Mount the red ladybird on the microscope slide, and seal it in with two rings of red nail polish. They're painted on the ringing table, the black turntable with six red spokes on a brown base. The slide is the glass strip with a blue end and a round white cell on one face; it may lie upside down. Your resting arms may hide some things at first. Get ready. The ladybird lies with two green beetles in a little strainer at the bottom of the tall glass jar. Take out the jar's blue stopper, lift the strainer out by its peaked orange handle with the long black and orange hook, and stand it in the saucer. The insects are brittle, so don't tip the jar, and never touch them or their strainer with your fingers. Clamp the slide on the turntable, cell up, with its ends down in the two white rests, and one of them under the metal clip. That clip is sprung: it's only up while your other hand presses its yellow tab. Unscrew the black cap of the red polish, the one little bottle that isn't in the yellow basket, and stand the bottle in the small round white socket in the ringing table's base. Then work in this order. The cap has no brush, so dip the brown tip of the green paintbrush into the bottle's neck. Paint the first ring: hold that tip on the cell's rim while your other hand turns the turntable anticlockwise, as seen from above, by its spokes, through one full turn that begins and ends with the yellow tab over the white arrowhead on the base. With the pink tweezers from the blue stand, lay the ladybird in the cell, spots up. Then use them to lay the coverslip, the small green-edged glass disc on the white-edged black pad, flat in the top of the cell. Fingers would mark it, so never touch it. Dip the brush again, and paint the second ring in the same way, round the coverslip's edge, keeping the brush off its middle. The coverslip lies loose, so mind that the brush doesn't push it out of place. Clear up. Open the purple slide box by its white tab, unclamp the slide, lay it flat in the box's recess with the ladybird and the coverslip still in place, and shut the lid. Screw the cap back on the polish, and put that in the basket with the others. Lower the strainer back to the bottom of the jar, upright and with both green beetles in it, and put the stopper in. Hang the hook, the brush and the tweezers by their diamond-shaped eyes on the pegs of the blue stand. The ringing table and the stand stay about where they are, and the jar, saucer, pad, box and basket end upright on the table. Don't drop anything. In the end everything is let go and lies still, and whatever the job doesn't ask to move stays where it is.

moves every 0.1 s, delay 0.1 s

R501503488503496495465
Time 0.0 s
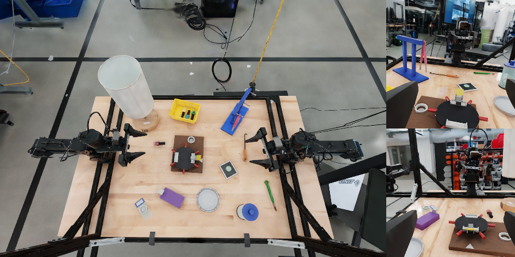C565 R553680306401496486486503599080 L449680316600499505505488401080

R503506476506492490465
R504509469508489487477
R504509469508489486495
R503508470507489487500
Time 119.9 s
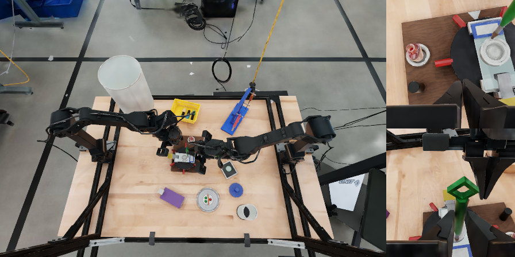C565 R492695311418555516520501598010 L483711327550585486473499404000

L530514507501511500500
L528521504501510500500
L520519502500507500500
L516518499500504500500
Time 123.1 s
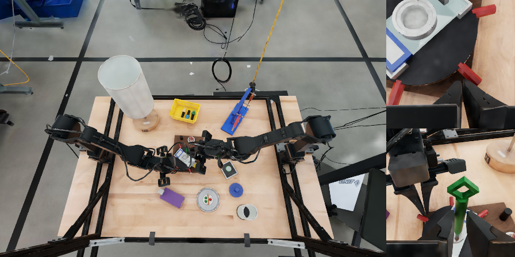C565 R492695311418555516520501598010 L476724298551586507516499401000

L509500494500497500500
L510500494500497500500
L511499494500496500500
L506500496
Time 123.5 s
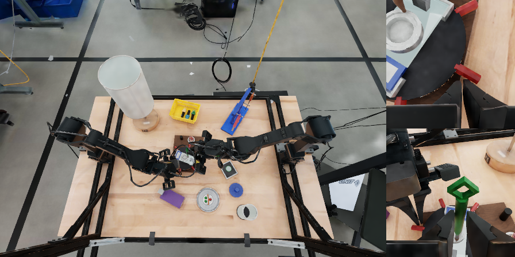C565 R492695311418555516520501598010 L479724296550586510520499402000

L505500498500498500500
L506500498500498499500
L506499498
L505500498500498500500
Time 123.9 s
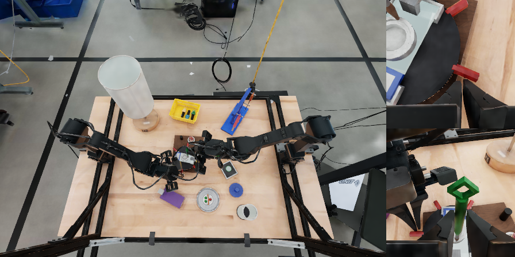C565 R492695311418555516520501598010 L481724295551586511523499403000

L505499499
L505500499500498500500
L505500499
L503500498
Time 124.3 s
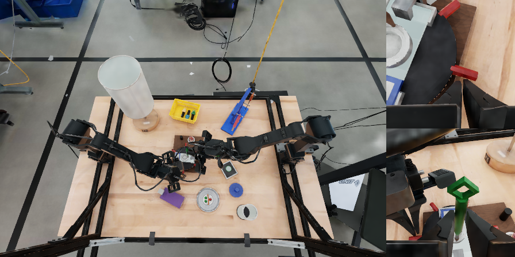C565 R492695311418555516520501598010 L484724294550585513525499403000

hold
hold
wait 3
R501493500 L493492499
R501486499 L486484499
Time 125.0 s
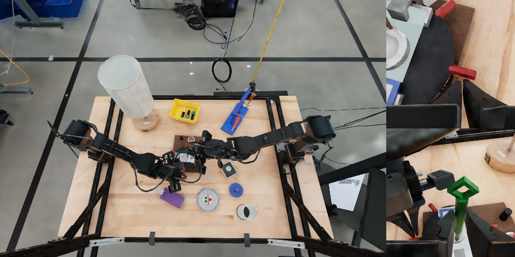C565 R492695311418555516520501598010 L483723294550586513525499403000

R507478501 L481481505500503499500
R514472502 L480482512500506497500
R525480503500502500492 L483487517501508496500
R533489505 L486490517501508496500
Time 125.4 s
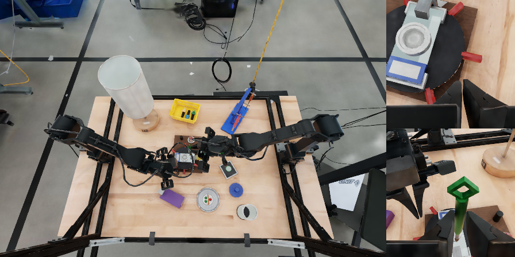C565 R497685311418555516520501598010 L476716298554584509519499402000

R536495506500502499492 L487492518501508496500
R523497504 L492495511501505497500
R523498505500502500492 L493495511501505497500
R530496507500503500492 L491494513500506497500
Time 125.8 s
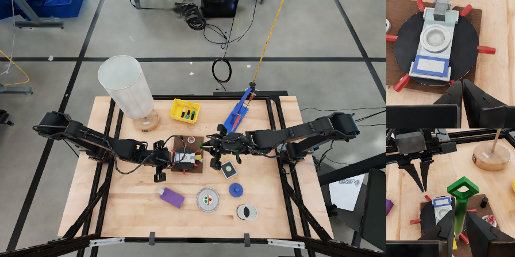C565 R509683313419555518522500598010 L472713303558581506511499401000

R536495508500503500492 L488493517501507496500
R524497505 L492496510500505498500
R523498506500502500492 L493496509501504498500
R530498509500503500492 L492495511501505497500
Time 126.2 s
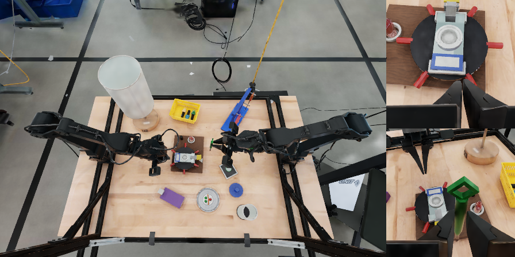C565 R520682315419555521525501597010 L469711309562579501504499400000

R536498511500504499492 L490494514501506497500
R523499507 L493496508500504498500
R523499508500502500492 L497498502
R529499510500503500492
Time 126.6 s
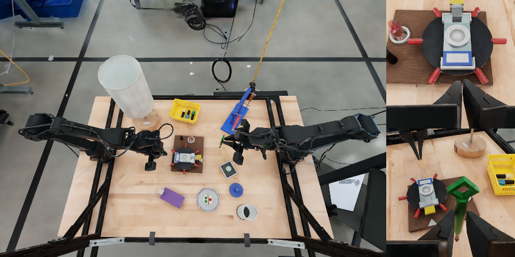C565 R531680319420555524529501596010 L466709312564577498498499400000

R535499513500503500492
R523499508
R522501510500503500492
R528501513500503499492
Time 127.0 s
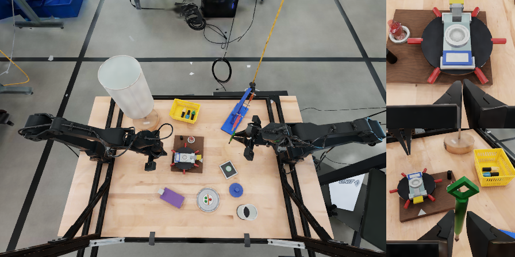C565 R542680323421555526532501595010 L466709312564577498498499400000

R534502517500504499492
R522502510
R520504512500503500492
R525505518500504500492
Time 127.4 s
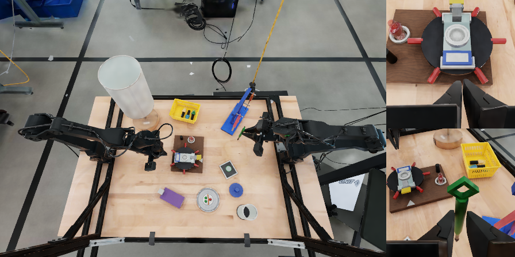C565 R552680329422555531537501593009 L466709312564577498498499400000

R530507522501504499492
R519505513
R516506515500503499492
R519509523499505500492
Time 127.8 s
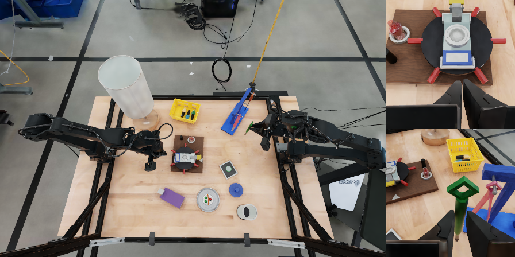C565 R562683336425556535542500591009 L466709312564577498498499400000

R521511526500505500492
R517512525500504500492
R513513525500503500492
R509514528500504500492
